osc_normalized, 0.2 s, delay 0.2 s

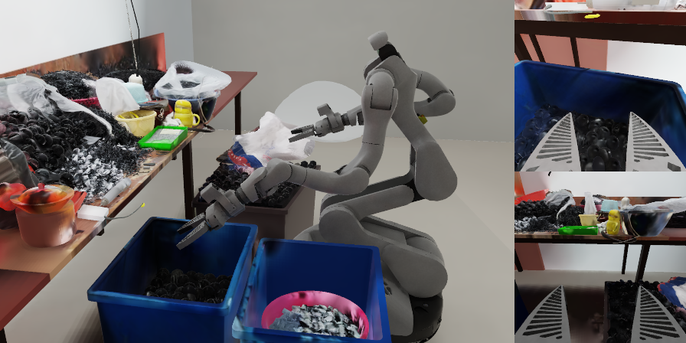R 345 -255 11, 94 1 -34, 1 -100 1, 119. L 642 520 -138, 79 23 -57, 28 -96 0, 94. Base. Camera 152 1973 651, 15 -93 -34, -99 -16 0

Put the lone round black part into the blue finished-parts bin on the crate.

[0.000, 0.000, 0.000, 0.000, 0.000, 0.000, -0.98, -0.093, -0.017, 0.214, 0.002, 0.002, 0.003, -1.00, 0.000, 0.000, 0.000]
